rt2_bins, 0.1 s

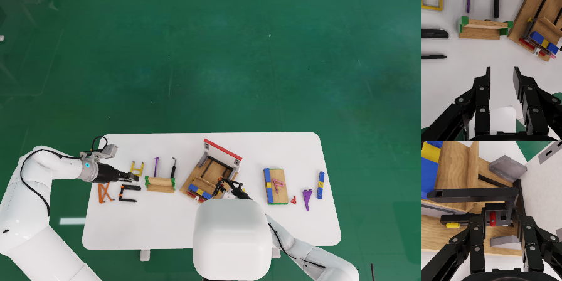R 548 -50 95, 69 52 -50, 72 -40 57, 33. L 476 317 296, 24 -36 -90, -1 -93 37, 28. Camera 75 8 1393, 47 1 -88, 4 -100 1

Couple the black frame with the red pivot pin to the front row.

0 129 127 127 131 132 128 255 128 128 128 128 128 128 185
